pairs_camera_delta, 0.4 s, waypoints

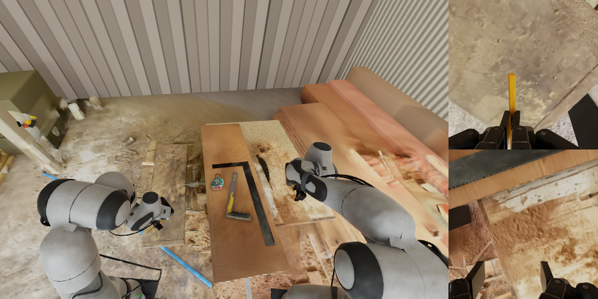R 378 236 982, -4 71 70, 17 -68 71, 61. L -410 452 1113, -19 66 72, 69 62 -38, 6. Camera 1112, 2 -68 -74

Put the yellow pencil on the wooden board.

R: position x=+0 y=+0 z=+0 rotation rx=-0.1 ry=-0.1 rz=+0.0 grip=-1 | L: position x=+35 y=-98 z=-119 rotation rx=-0.3 ry=-0.1 rz=+0.0 grip=-6
